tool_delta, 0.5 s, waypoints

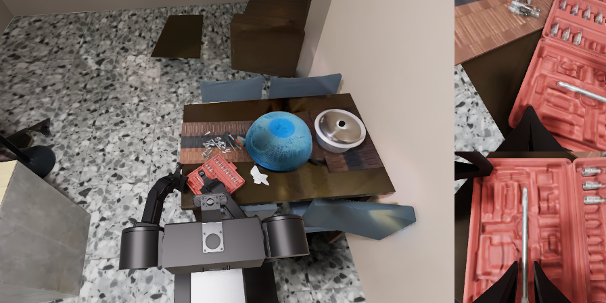R -126 1193 550, -33 85 42, 78 0 62, 17. L -237 1195 608, 46 68 57, 84 -13 -53, 0. Camera 1226, -2 84 54, 100 2 0

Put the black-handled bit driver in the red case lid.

R513504479500500500501 L497500501500499499500
